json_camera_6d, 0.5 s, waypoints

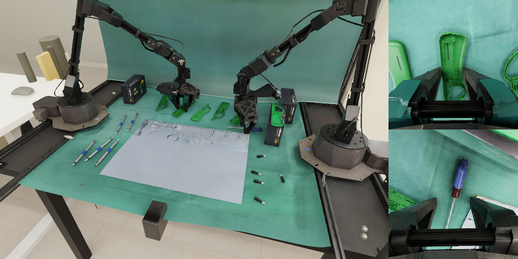R 193 -10 858, 14 81 57, 9 56 -82, 51. L -52 -91 979, 0 82 58, -88 -27 38, 31. Camera 493, -1 -82 -57
{"right": {"position": [0.193, -0.010, 0.858], "rotation": [0.987, -0.162, -0.008, 0.085, 0.559, -0.825], "gripper": 0.051}, "left": {"position": [-0.052, -0.091, 0.979], "rotation": [-0.470, 0.508, -0.722, -0.883, -0.270, 0.384], "gripper": 0.031}}

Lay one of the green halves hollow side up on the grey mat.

{"right": {"position": [0.184, -0.032, 0.846], "rotation": [0.986, -0.163, 0.016, 0.107, 0.565, -0.818], "gripper": 0.052}, "left": {"position": [-0.051, -0.098, 0.974], "rotation": [-0.469, 0.512, -0.719, -0.883, -0.264, 0.389], "gripper": 0.021}}
